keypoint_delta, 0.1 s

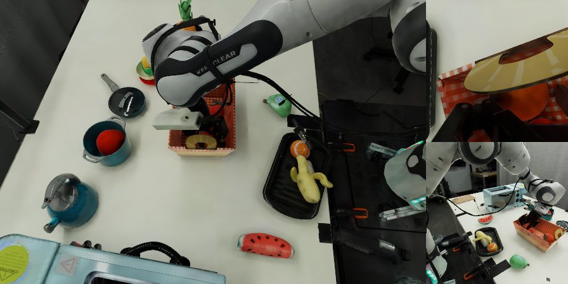R 10 709 357, 37 85 -36, -83 48 28, 70. Camera 748, 1 89 46, 100 -2 0

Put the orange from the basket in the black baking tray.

R500500500467520511533481489
